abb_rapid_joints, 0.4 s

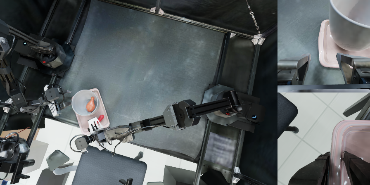R joints 32 56 -44 -14 45 -2, -323 143 12, -15 53 -83, 77 59 24, 14. L joints -79 10 42 44 71 -147, -185 293 40, 46 -58 -67, -78 -63 2, 51. Camera -234 -83 960, 18 5 -98, 28 -96 0
T_ROB_R: MoveAbsJ [31.7,56.5,-43.6,-14.0,44.9,-2.5], vmax, fine, tool0;
T_ROB_R: g_MoveTo 14.0;
T_ROB_L: MoveAbsJ [-79.3,9.9,42.2,43.5,71.3,-147.2], vmax, fine, tool0;
T_ROB_L: g_MoveTo 51.3;

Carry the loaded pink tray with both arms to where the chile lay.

T_ROB_R: MoveAbsJ [31.9,55.7,-42.7,-13.7,44.7,-2.9], vmax, fine, tool0;
T_ROB_R: g_MoveTo 0.0;
T_ROB_L: MoveAbsJ [-76.6,15.0,44.2,48.2,66.8,-151.2], vmax, fine, tool0;
T_ROB_L: g_MoveTo 43.7;
